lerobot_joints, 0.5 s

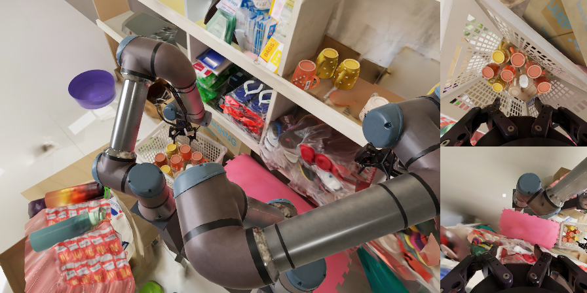R joints 45 -125 105 -70 -90 -45, 253 -344 1077, 0 0 -100, -1 100 0, 88. L joints 98 -42 116 -144 -91 160, 404 465 487, -35 -7 -93, 46 -88 -11, 83. Camera -248 -144 1723, 49 28 -82, 49 -87 0
{"right_j1.pos": 45.2, "right_j2.pos": -124.8, "right_j3.pos": 105.2, "right_j4.pos": -69.7, "right_j5.pos": -90.1, "right_j6.pos": -44.8, "right_grip.pos": 100, "left_j1.pos": 97.8, "left_j2.pos": -41.5, "left_j3.pos": 115.7, "left_j4.pos": -143.7, "left_j5.pos": -91.4, "left_j6.pos": 159.9, "left_grip.pos": 95}

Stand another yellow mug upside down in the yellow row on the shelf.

{"right_j1.pos": 45.2, "right_j2.pos": -124.8, "right_j3.pos": 105.2, "right_j4.pos": -69.7, "right_j5.pos": -90.1, "right_j6.pos": -44.8, "right_grip.pos": 100, "left_j1.pos": 112.9, "left_j2.pos": -22.6, "left_j3.pos": 110.1, "left_j4.pos": -149.3, "left_j5.pos": -95.0, "left_j6.pos": 170.3, "left_grip.pos": 94}
